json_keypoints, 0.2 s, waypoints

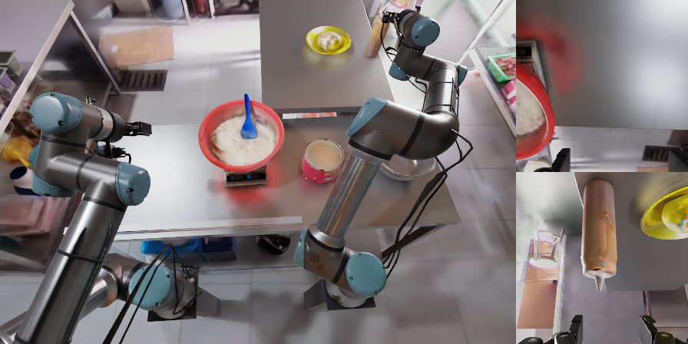R 927 -585 370, 91 -11 -39, 12 99 0, 54. L 397 345 396, 49 -3 -87, 0 100 -3, 88. Camera -113 -4 1056, 48 -1 -88, -5 -100 -2
{"right": {"points": [817.7, -572.3, 416.8, 922.9, -622.0, 369.4, 931.6, -548.2, 369.7]}, "left": {"points": [338.5, 348.6, 500.3, 397.4, 399.2, 394.1, 397.2, 291.7, 397.2]}}

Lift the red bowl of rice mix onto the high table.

{"right": {"points": [817.9, -572.4, 417.0, 923.0, -622.0, 369.3, 931.7, -548.3, 369.6]}, "left": {"points": [383.9, 315.1, 450.7, 450.5, 353.3, 343.9, 447.8, 246.7, 358.3]}}
